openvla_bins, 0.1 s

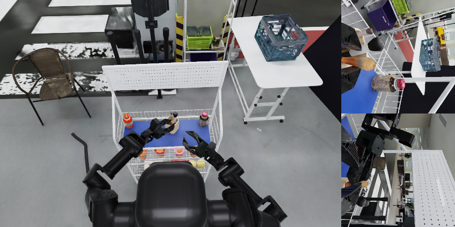R 88 131 1190, -72 -57 41, 70 -60 40, 39. L 9 61 1329, 67 -35 66, 68 65 -35, 27. Camera 1277, -2 -57 -82

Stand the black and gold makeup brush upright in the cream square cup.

128 128 128 128 128 128 114 128 128 128 128 128 128 79
